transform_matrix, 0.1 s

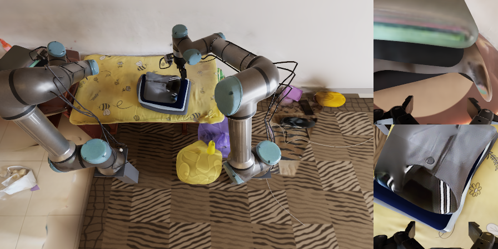R 515 19 203, 1 1 -100, 95 31 1, 88. L 518 774 212, 23 54 -81, 93 -37 2, 87. Camera -277 -23 1168, 42 0 -91, 1 -100 0
right matrix: -0.312 0.950 0.008 0.515 0.950 0.312 0.005 0.019 0.003 0.009 -1.000 0.203; gripper: 0.088
left matrix: 0.290 0.929 0.229 0.518 0.755 -0.369 0.541 0.774 0.588 0.017 -0.809 0.212; gripper: 0.087

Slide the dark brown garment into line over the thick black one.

right gripper: 0.087
left matrix: 0.250 0.947 0.201 0.527 0.770 -0.320 0.552 0.781 0.588 0.017 -0.809 0.215
